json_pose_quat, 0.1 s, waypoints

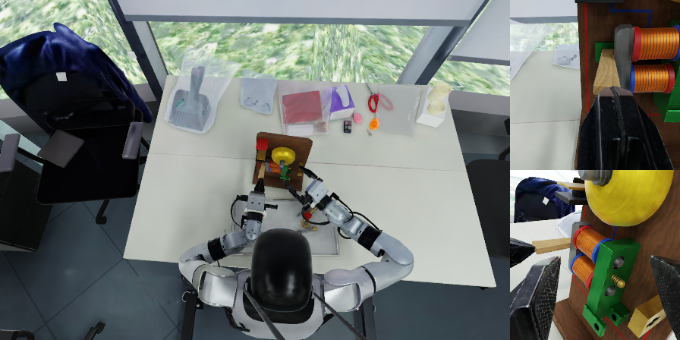R 333 -47 199, 69 73 1, 71 -68 19, 60. L 323 52 163, 99 -12 -1, -12 -99 0, 0. Camera -33 51 1038, 41 2 -91, 4 -100 -1
{"right": {"position": [0.333, -0.047, 0.199], "rotation": [0.220, -0.617, -0.337, -0.677], "gripper": 0.060}, "left": {"position": [0.323, 0.052, 0.163], "rotation": [0.042, 0.710, -0.045, 0.702], "gripper": 0.000}}

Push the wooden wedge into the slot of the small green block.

{"right": {"position": [0.332, -0.047, 0.199], "rotation": [0.222, -0.614, -0.339, -0.677]}, "left": {"position": [0.332, 0.052, 0.166], "rotation": [0.044, 0.709, -0.042, 0.703]}}
